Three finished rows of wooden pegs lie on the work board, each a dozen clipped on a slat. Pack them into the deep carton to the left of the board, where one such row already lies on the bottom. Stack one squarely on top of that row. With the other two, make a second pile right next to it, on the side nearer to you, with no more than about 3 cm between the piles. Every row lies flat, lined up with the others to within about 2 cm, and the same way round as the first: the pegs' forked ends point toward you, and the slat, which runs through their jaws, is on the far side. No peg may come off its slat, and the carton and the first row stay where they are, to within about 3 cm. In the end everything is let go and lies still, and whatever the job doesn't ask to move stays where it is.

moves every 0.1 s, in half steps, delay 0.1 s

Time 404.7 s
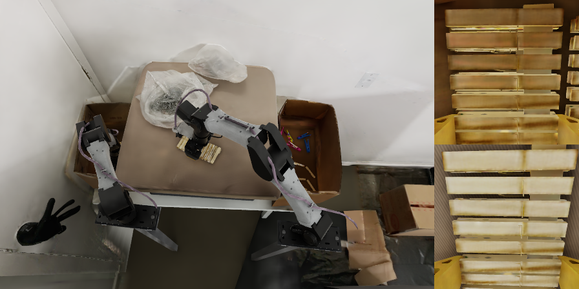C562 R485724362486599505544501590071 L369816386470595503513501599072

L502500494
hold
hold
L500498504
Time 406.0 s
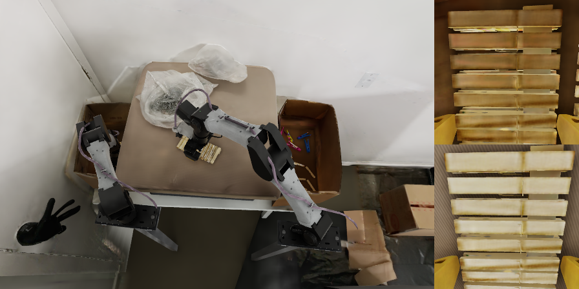C562 R485724362486599506544501590087 L369816385470595502513502599083

L500498504
L500498504
L500498504
R493478508 L488478523
R485454515 L479456542
R482458519 L478444544
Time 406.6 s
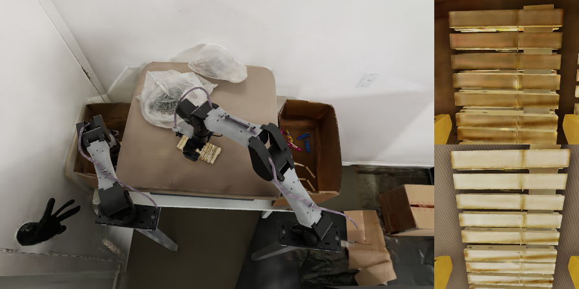C562 R485719362487599505544501590093 L369816384470596500513504599087

R489494511 L478436544508500503500
R506516496493500491500 L483406541508500503500
R511506493491500491500 L494386526
R520490498494500494500 L506358527
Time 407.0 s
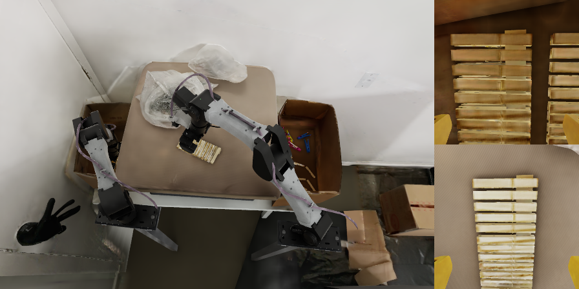C562 R483708364484598508544500590093 L367807388470595501512503599087

R534484497494500496500 L514338531
R567488491494500494500 L512324531
R597478490 L514322531506502502500
R619472493 L508324523
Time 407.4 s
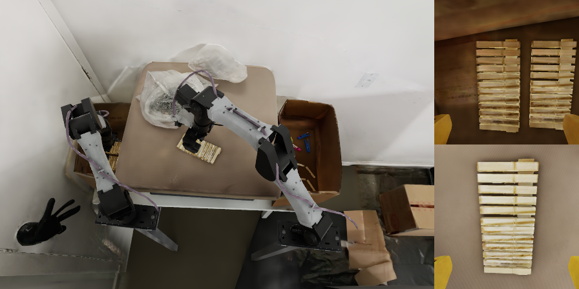C562 R489703362486599506543501590093 L368782390471596500512503599087

R627478492500500502500 L505328512
R629488486 L503330508504500502506
R628496478494498500500 L503328508504500502506
R624496478494496500500 L503328508
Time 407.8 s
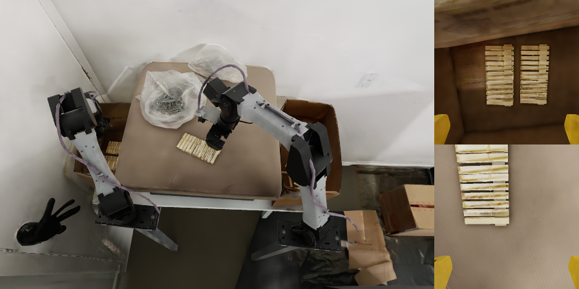C562 R509695361485598509546499589093 L368754392471596500512503599091

R622496478494496500500 L503326510506502502500
R622494478494494502500 L513324517510502505500
R622496478494494502500 L522318522512504505500
R620496475492494501500 L555330512512506505500
